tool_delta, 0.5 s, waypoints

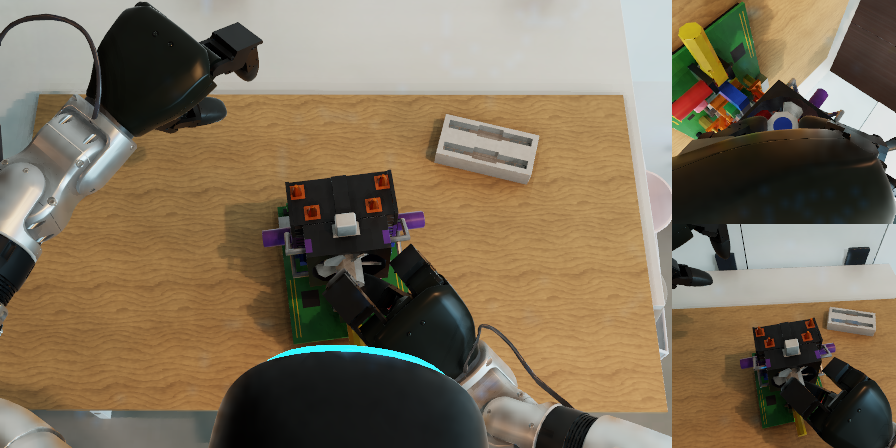R 8 746 257, -63 46 63, -64 -77 -8, 22, tips -30 69 135, -29 98 126, -56 40 57. L -95 632 389, 43 82 37, 65 -57 51, 28, tips 2 65 132, 5 100 134, 43 42 57. Camera 859, -1 92 38, 100 1 0

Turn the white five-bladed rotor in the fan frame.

R500500500499500500515t500495501i499503501m500500500 L500500500500500500506t500500500i500500500
